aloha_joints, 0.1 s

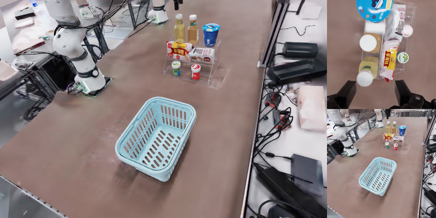R joints 24 10 18 -91 -4 100 38, 472 389 376, 0 -1 -100, 9 -100 1, 63. Camera 879 -606 743, -36 57 -74, 90 41 -12
[0.414, 0.170, 0.308, -1.589, -0.063, 1.744, 0.655, 0.99]

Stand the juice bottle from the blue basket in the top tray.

[0.390, 0.147, 0.295, -1.588, -0.053, 1.722, 0.615, 1.00]
